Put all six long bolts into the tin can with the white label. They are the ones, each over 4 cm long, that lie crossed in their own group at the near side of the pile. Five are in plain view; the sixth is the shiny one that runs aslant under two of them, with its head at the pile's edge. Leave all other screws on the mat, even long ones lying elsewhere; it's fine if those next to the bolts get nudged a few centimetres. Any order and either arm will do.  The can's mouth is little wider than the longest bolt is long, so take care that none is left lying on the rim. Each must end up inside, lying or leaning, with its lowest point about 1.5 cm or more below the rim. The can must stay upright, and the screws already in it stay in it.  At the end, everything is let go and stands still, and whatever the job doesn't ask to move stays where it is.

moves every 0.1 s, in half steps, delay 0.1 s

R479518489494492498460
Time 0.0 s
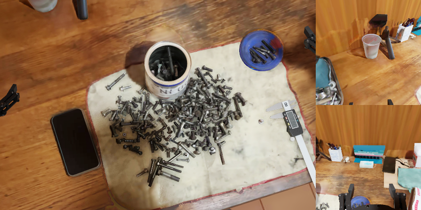C573 R575702352462528588592500539071e581726230 L413733330512557581599498486071e433723207

R457538478486484493460
R459538480488486493460
R459534476488486493478
R454540469486484491490
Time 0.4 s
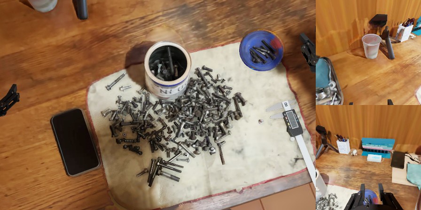C573 R567709348455537581587500548019e584726227 L413733330512557581599498486071e433723207

R450544465487482489500
R450544461484482491500
R452542459484482491500
R452540459487482489500
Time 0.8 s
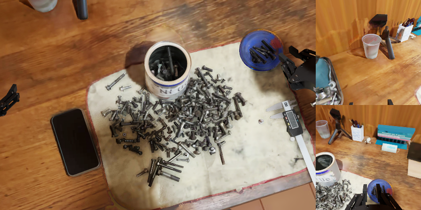C573 R557717341448548571581500559017e589724224 L413733330512557581599498486071e433723207

R454540455487482487500
R455540453487480487500
R455540453487480489500
R455538451487482489500
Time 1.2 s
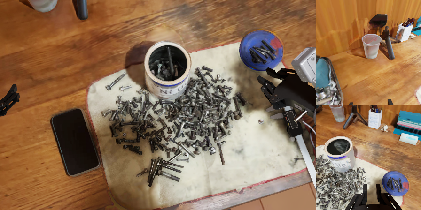C573 R548725332444558559572500569017e594721222 L413733330512557581599498486071e433723207

R455536449489482487500
R455536449489482487500
R474522468492488492500
R474520468492488492500
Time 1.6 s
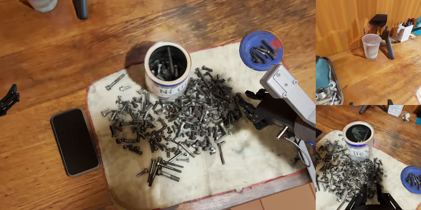C573 R540731323443567548564500577017e599719222 L413733330512557581599498486071e433723207

R466528456491484487500
R457532448491480487500
R457532450491482487500
R457530448491482485500
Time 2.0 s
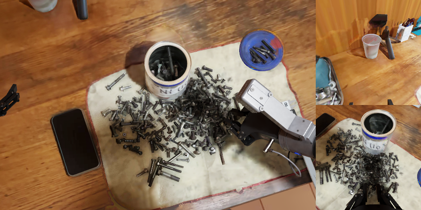C573 R533738314444575536555500584017e603717224 L413733330512557581599498486071e433723207

R455528447493480486500
R474516468496488492500
R474516468494488492500
R464524458493484488500
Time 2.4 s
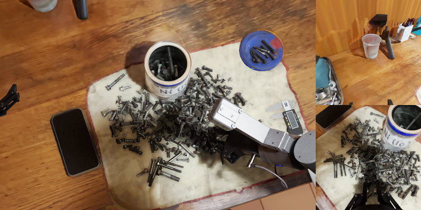C573 R526743305448581527546500589017e605715228 L413733330512557581599498486071e433723207

R455526449493480486500
R474514470496488492500
R472514470500494496500
R466522462500494494500
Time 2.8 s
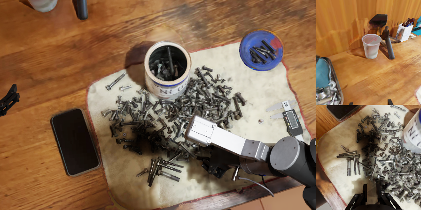C573 R521747299453586522539498592017e604716232 L413733330512557581599498486071e433723207

R455522447494492498500
R464516462494494500500
R470512468
R477512477
